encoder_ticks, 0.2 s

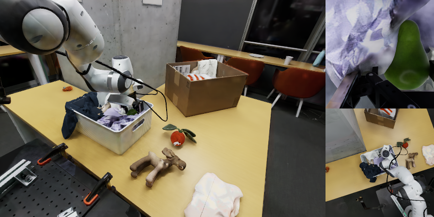R joints -2 56 11 -88 -22 152 8, 728 103 88, 18 0 -98, -24 97 -4, 75. Camera 168 -435 621, 72 44 -54, 55 -83 6
2030,2683,2168,1048,1801,3777,2142,75

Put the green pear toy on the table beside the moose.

2033,2701,2164,1063,1797,3800,2145,75
